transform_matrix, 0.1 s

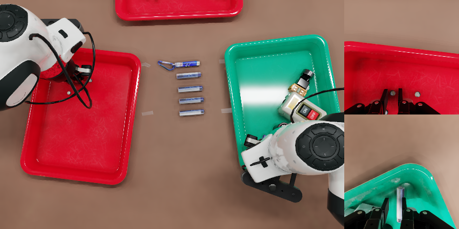R 331 -232 28, 1 -2 -100, 36 93 -1, 25. L 522 248 17, -1 0 -100, -1 -100 0, 21. Camera 307 -18 865, 14 2 -99, -2 -100 -2
right matrix: -0.933 0.359 0.011 0.331 0.359 0.933 -0.018 -0.232 -0.017 -0.013 -1.000 0.028; gripper: 0.025
left matrix: 1.000 -0.014 -0.007 0.522 -0.014 -1.000 0.002 0.248 -0.007 -0.002 -1.000 0.017; gripper: 0.021

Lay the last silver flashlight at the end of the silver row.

right matrix: -0.930 0.366 -0.003 0.329 0.366 0.930 0.002 -0.223 0.003 0.001 -1.000 0.020; gripper: 0.024
left matrix: 1.000 -0.012 -0.006 0.522 -0.012 -1.000 0.000 0.248 -0.006 0.000 -1.000 0.017; gripper: 0.020
